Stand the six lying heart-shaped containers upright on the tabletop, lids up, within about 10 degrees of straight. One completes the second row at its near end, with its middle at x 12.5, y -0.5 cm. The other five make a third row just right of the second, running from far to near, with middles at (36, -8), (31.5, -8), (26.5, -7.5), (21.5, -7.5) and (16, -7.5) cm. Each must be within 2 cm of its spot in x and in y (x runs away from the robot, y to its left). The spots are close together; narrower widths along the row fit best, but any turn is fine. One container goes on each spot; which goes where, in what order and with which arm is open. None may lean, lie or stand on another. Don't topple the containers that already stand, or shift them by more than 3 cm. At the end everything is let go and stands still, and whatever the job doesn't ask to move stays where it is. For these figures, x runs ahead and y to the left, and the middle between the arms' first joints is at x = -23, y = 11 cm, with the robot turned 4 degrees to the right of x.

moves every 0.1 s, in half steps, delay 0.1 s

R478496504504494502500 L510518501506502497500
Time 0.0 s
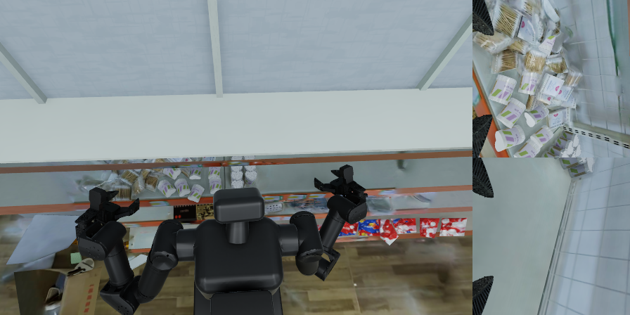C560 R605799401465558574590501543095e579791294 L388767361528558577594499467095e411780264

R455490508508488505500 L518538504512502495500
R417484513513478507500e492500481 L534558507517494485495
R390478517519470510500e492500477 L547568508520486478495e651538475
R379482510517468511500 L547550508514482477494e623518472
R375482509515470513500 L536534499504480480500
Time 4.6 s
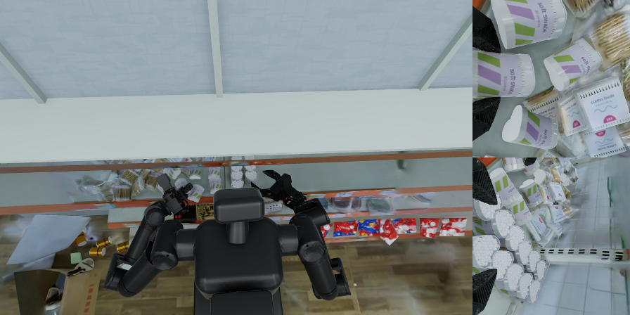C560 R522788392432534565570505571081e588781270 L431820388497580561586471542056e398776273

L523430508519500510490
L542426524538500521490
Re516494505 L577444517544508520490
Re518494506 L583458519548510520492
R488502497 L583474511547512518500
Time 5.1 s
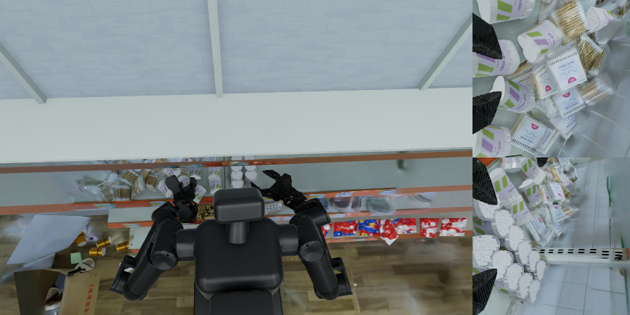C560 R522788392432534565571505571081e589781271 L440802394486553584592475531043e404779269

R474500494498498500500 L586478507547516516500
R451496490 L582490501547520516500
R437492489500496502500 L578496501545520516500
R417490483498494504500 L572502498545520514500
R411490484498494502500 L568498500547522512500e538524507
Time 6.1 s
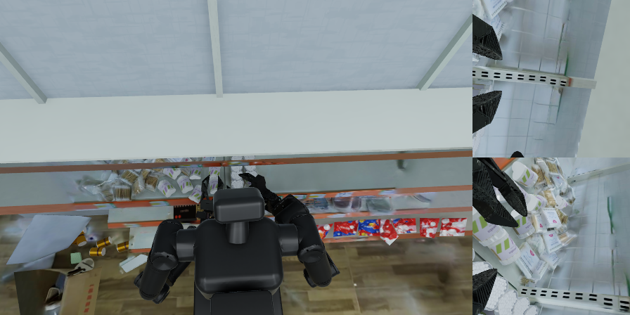C560 R490788386428536560566510574081e582788284 L476791394516462591598493480042e422789271

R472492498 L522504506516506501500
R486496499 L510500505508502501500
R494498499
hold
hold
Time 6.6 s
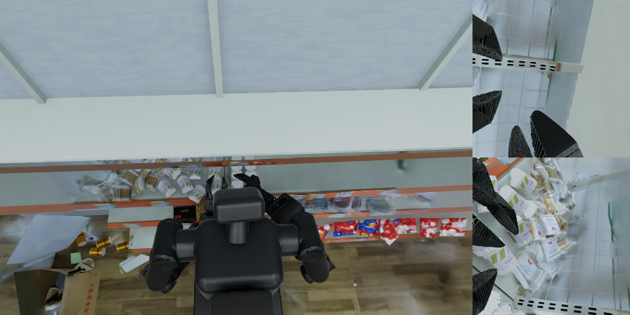C560 R487787385428535559566510575081e580790287 L479792395519456588597496477042e425791277

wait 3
L488504501490498499500
L478506500480498496500
L464506495464498493510
L454508494455496490510
L451504488451494490516
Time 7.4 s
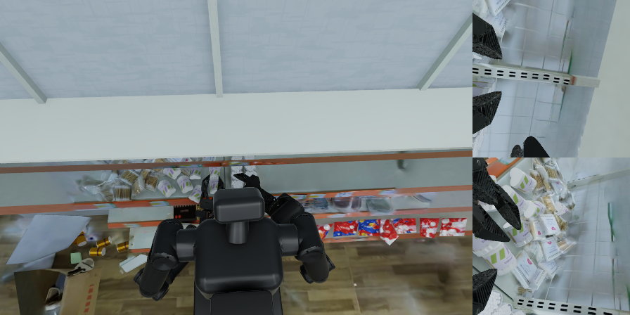C560 R487787385428535559566510575081e580790287 L471794396514478596598486483049e417786269

L449508488449492488511
L449504484451490488516e464452451
L449506484453488488512e475460460
L445506481453484486514
L448506480453484486509
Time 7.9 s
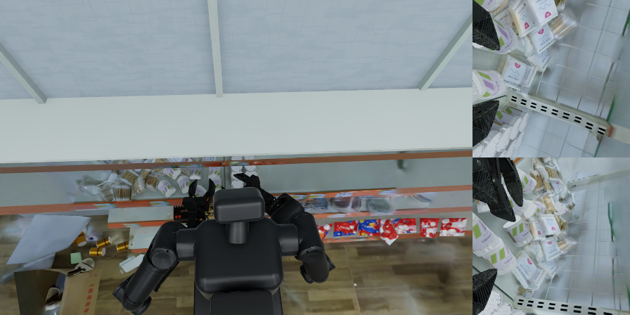C560 R487787385428535559566510575081e580790287 L457800393502525597595471505070e407776260

L450504476455484486506
L446502475457482488500
L444500473457482488500
L444496475457482488500
L446494477463482491500e492520547
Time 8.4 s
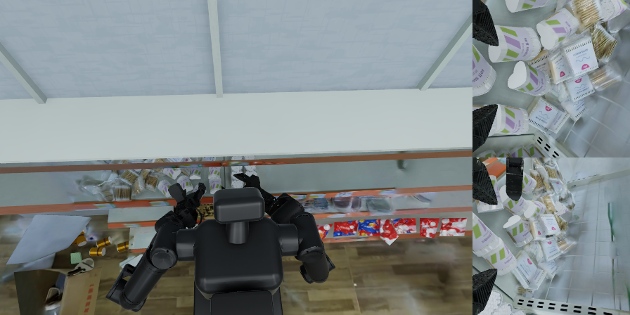C560 R487787385428535559566510575081e580790287 L444805383494567574587467536076e402775263

L450492480469484491500e484510545
L465496487479490492500
L474496496488494497500
L488500497494498499500
L496498502
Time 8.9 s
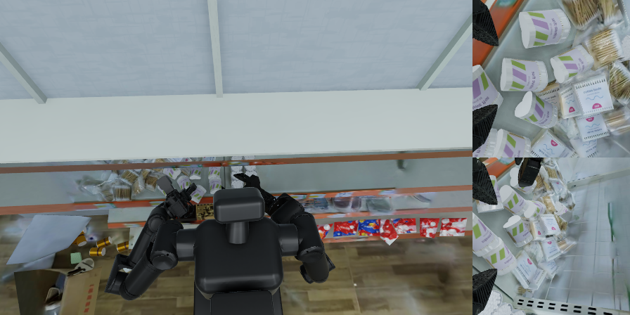C560 R487787385428535559566510575081e580790287 L436805379492579560582471549076e399776271

hold
hold
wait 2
L499520514500504500500
L495540530500508500500
L495554538
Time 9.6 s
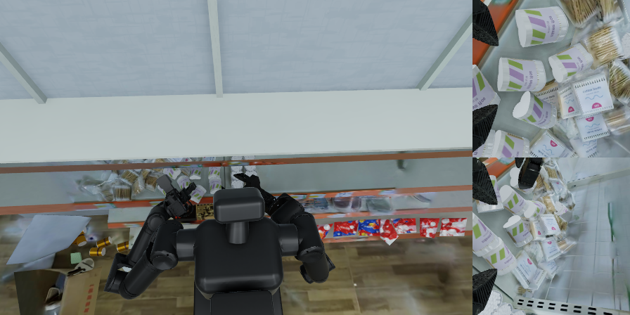C560 R487787385428535559566510575081e580790287 L436808382494579561584470546076e398776273

L494558542
L501550534e498508526
Re517496507 L502538528e496504522
Re519496510 L500528520
R504502502 L500524518
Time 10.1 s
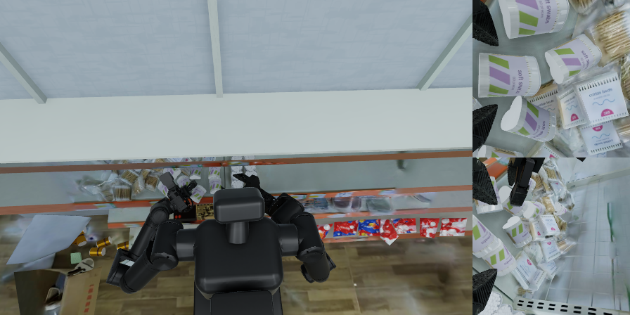C560 R486787385428535559566510575081e581790288 L434819391494579561584471546076e398778278

L501514510500500500492
L502504502500500500492
L504500500500502500468
L502502500500502498471
Re515496507 L502504500500500498479
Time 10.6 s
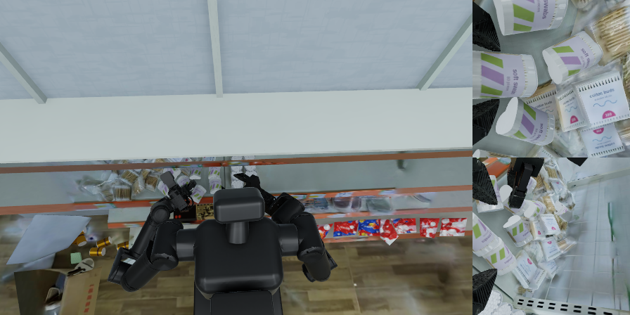C560 R487787385428535559566510575081e582789289 L434820392495579561584470545055e398778279

Re517496509 L502506498498500500487
L502480494498500500487
L503454490498500500487
L523432508519504508490
L544426522539508515490
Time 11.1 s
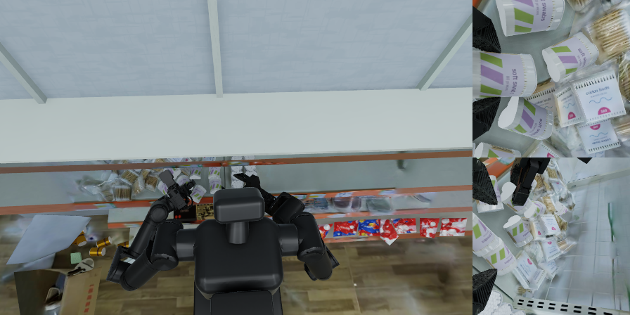C560 R487787385428535559566510575081e584789290 L434812393492576565585471544056e399778278

L571444514545512514490
L575458512549514512490
Re513496507 L580474505549516510490
Re513496507 L578482499549516512490
L579494493547516512490
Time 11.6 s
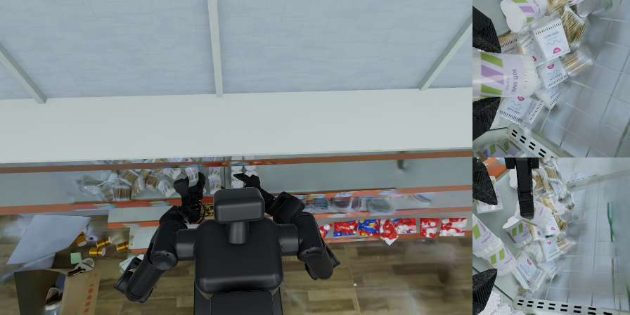C560 R487787385428535559566510575081e585789291 L450798399492534594593470519056e408781267

L577498492545516512490
L573502490545516512490e552518484
L569500492549516514490e558528499
L561504489549514514490
L559502489549516516490
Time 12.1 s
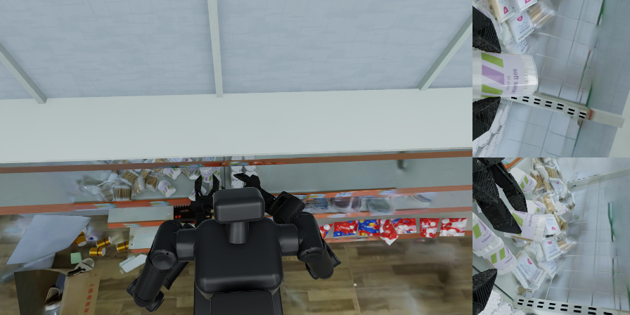C560 R487787385428535559566510575081e586788291 L468794397505486599598480493056e419785265

R500498500e512496505 L555500491545516516490
Re513496507 L549498492543514514490
L535498495531510509490
L520500502518508506490
L510498501508504503490
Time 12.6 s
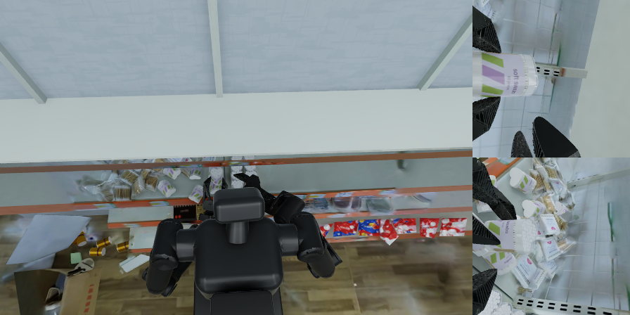C560 R487787385428535559566510575081e587788292 L478793395518457588597495478056e426792276

L506498501
L504498498
L504498498
L504498498
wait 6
R484500519498500502500
R469498537
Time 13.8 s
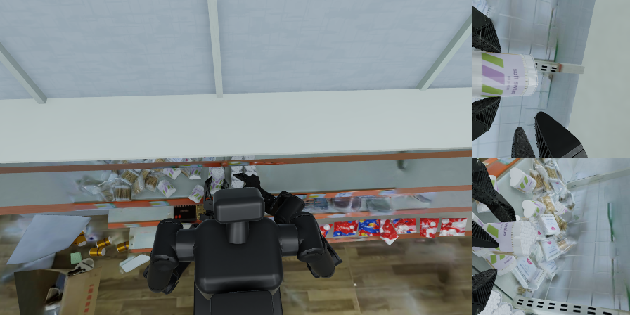C560 R486787386428536559566510574081e586789294 L479793395519456588597496477056e427792278

R462496541498500504500
R465496533
R470504526 Le485498509
R472508520 Le483498511
R483504511500500500461
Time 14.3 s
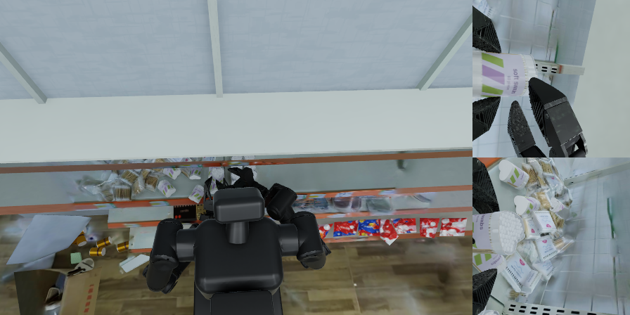C560 R478788395427536559566512574081e579791302 L478793395518456588597495478056e426792278

R492500503500500500461e509496515
R496500500500500500467e515496513
R500502500500498498484
R502504502500500498489 L498500500500500500523
R502504502500500500489 L498500498500500500523
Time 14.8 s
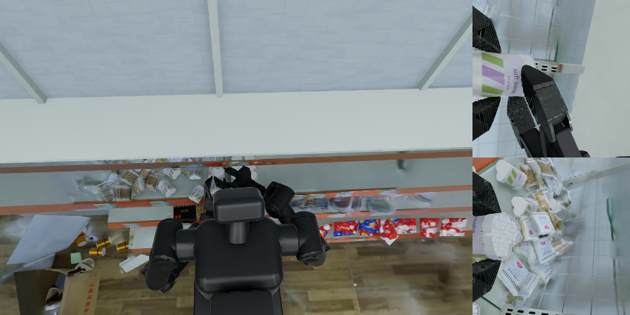C560 R477788395427536558565512575053e579791305 L479793395518456588597495477058e424791278

R502502502500500500489 L491508467500500500519
L485514437500500500508e481486464
R515500513 L485524441478500500500
R532498529504500500490e531488513 L492524455460502501500
R559498557506500499490e551480518 L501512470452506500500
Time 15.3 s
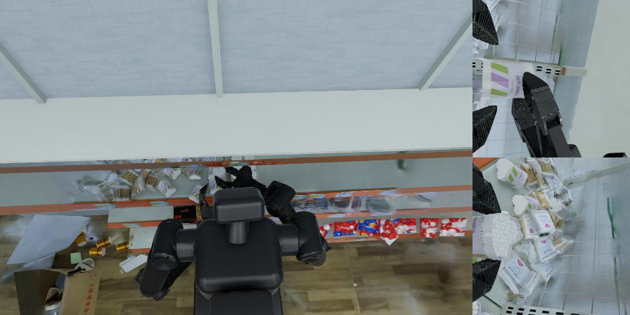C560 R480788398427534559565512575053e582790307 L476796385518468593597493478078e417786270

R580502571506498499490 L505508490446508499500
R595498588508500499490 L502498496448508502500e439440457
R597502588506500497490 L498496496450510504500e444444473
R597500588508500497490 L490498495449512508500
R597498588508500499490e528480520 L486494495451514510500
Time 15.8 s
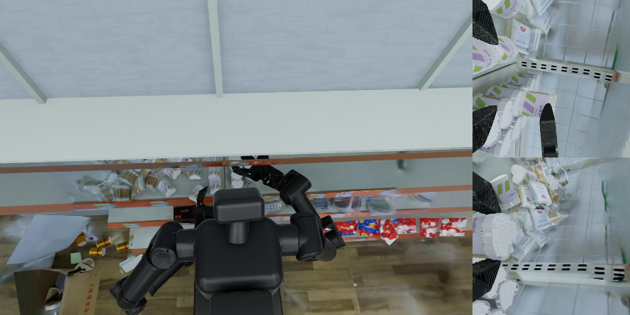C560 R501787417425531558563508577053e594784312 L475801384526519595596484477078e401772262

R599502589506500499490e520484524 L478490494454516516500
R595498590508500501490 L472488494456518520500
R595496590508500499490 L460486495462518525500
R597498588506500499490 L448484498467520529500
R585514583506500499490 L430490494471520536500
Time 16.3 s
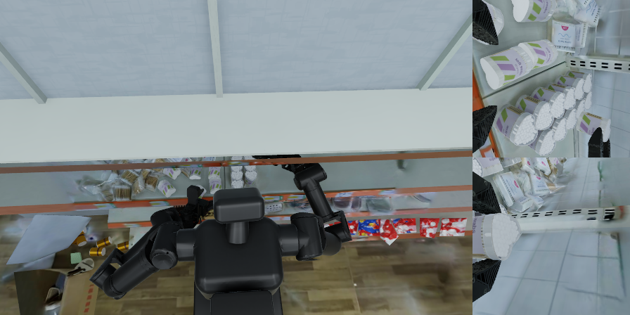C560 R525787439423527558561503579053e599779320 L469804377533563571594487467078e386763276

R574534578506502499490 L414494491473520540500
R532566549e470510526 L407502488475518534500e446420570
R498584526 L405510482476516528500e461418539
R479570508 L429512486481510516500
R486546505 L450510494487504509500
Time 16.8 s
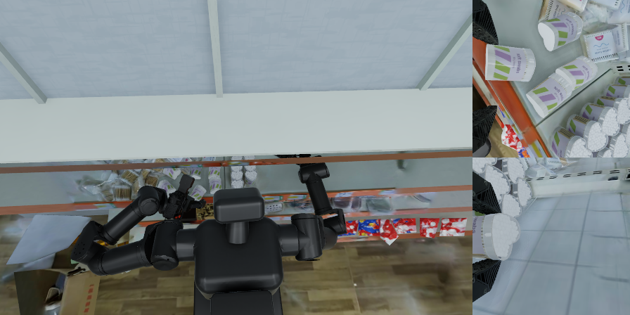C560 R533802451424526560562501578053e595779326 L449806371524585548588502453078e374749293

R492518501 L476506496492500503500
R494508498 L492502499
R496502498
R496502498
R496502498
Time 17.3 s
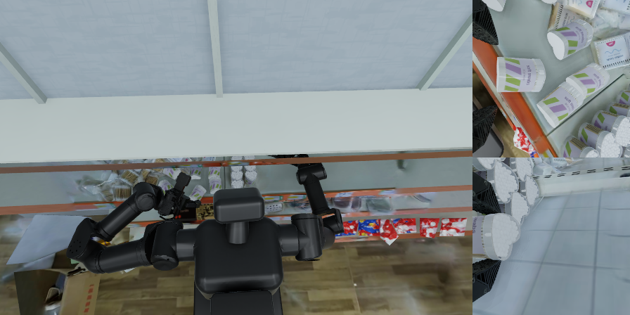C560 R532804451424526560562501578053e593780327 L446807371522587544588501453078e373745295

R494502498
R494502498
R496502498
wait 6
R491510509498496504490 L505520510
R483522517495492508490 L508538521
R489522517498496506490 L514552523
R497514512 L518554528
R501506506500500500521 L518544520
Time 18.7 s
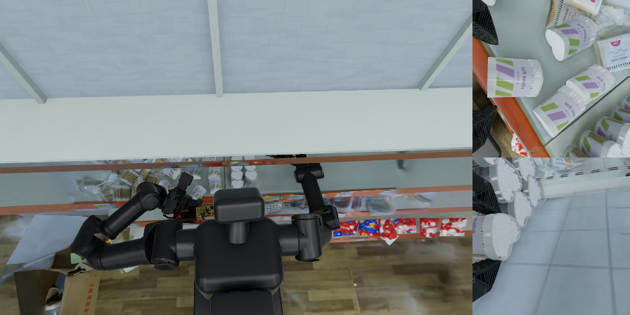C560 R530809453421524557559504581053e590780331 L448816376522587545589502454078e375750298

R502502502500500500521 L515532515
R502498502500502500518 L511526513
R502500500500502500508 L509522511
R515492491 L505512506500502498490
R527486484 L502504502500502498490
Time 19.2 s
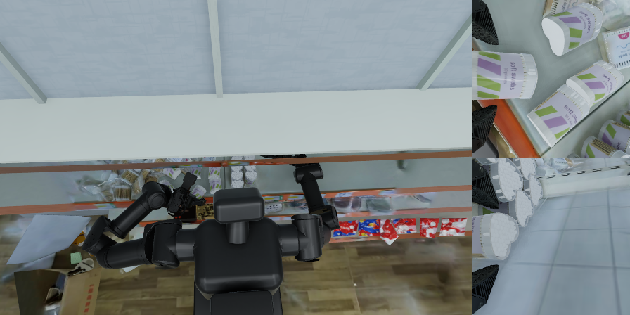C560 R530808453421524557559504581073e591780329 L450823379523587544588501453076e379757300

R541478469 L500502500500500500466
R544470456496502498500 L500502500500500500471
R519462443494506496500 L502502498500500500479
R489454437494510496500 L500502498500500500484
R462456427494508498500e510510435 L502474496500500500484
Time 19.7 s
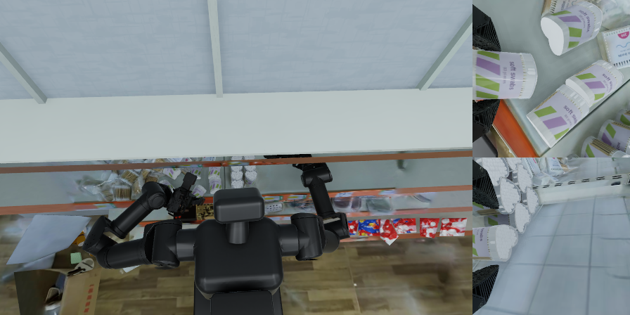C560 R535799442424527560563506577073e598780319 L450823379523586545588501453058e378757299

R456462426494506498500e499514442 L502448494500500500484
R448470427494506499500 L515422517520494496490
R444478427496504500500 L529412533539486493490
R440486427496502500500 L544426526545484490490e523544440
R438490427496502500500 L554440529549482486490e544572425
